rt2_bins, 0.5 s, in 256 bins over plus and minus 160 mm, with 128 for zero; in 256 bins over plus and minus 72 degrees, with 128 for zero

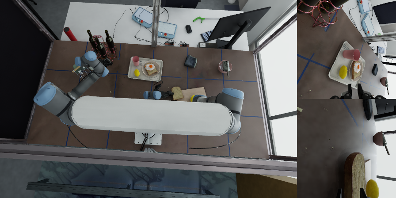R 380 -218 37, 22 -86 -45, 11 -44 89, 40. L 568 393 283, 37 -65 -67, 33 -58 74, 17. Camera -143 13 1584, 28 1 -96, 5 -100 1

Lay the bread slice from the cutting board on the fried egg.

0 131 117 126 128 128 128 138 128 128 128 128 128 128 203
